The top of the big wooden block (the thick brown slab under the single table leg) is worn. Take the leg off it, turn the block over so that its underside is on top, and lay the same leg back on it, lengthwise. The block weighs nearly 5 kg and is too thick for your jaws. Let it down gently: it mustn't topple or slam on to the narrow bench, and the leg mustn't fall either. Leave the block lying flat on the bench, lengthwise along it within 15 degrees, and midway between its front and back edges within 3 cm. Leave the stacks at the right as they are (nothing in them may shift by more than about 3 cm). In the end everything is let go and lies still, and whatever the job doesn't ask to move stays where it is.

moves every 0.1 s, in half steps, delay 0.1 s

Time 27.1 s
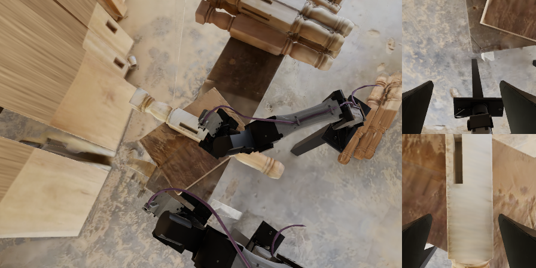C578 R504766316436567537549499587087 L487732245462588529562501579087

R463546521496494495500
R473542518499494496500
R477540517499494496500
R486532515499494496500
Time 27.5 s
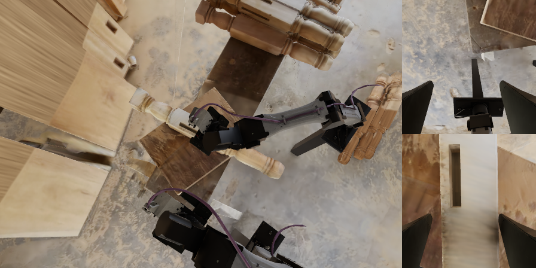C578 R498772318435567536548500588087 L487732245462588529562501579087

R493528514499496493500
R499524511499496493500
R501522510499496493500
R502514509500496494500
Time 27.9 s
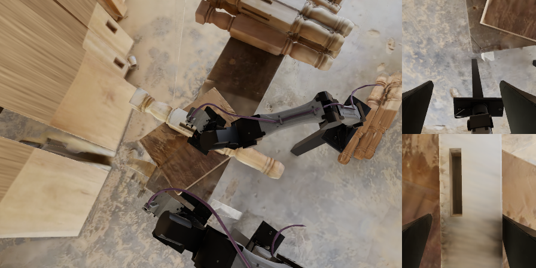C578 R497774318435568535548500588087 L487732245462588529562501579087

R502512511
R502512511
R503512510
R502514509
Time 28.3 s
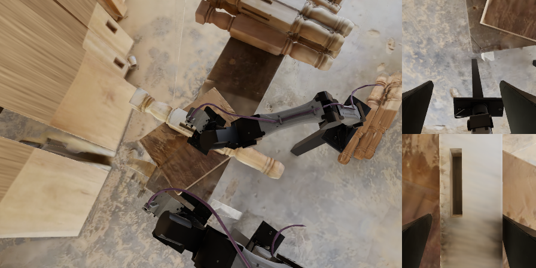C578 R497774319435568535547500588087 L487732245462588529562501579087

R504512505
R504512502
R504512499
R503510500
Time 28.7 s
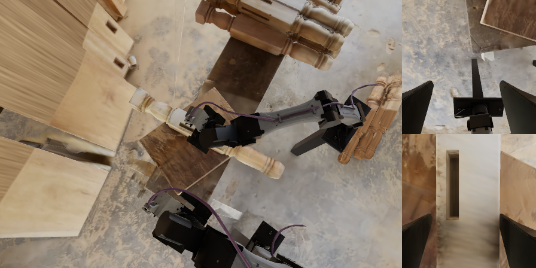C578 R497775319435568534546500589087 L487732245462588529562501579087

R503506500
R503504500
R501504502
hold
